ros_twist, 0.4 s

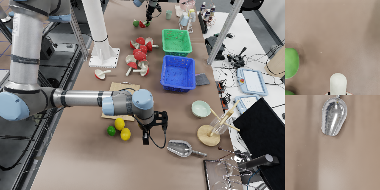R 435 -834 237, 10 -6 -99, -1 -100 5, 88. L 382 459 118, -25 -8 -97, 31 -95 0, 19. Camera 420 -1130 1011, -3 57 -82, 100 6 1

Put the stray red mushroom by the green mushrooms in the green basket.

right_twist: {linear: {x: 0.000, y: 0.000, z: 0.000}, angular: {x: 0.00, y: 0.00, z: 0.00}}
right_gripper: {position: 0.088}
left_twist: {linear: {x: 0.020, y: -0.010, z: 0.002}, angular: {x: 0.03, y: 0.00, z: 0.07}}
left_gripper: {position: 0.000}
